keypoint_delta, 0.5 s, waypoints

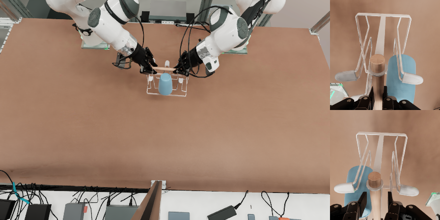R -44 727 473, 55 84 -4, 7 0 100, 39. L 61 721 463, -58 82 4, -7 0 -100, 16. Camera 1030, 1 94 33, 100 -1 0

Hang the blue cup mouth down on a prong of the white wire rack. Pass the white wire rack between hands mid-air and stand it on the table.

R507501499506496502507496493 L500500500501500516498500485
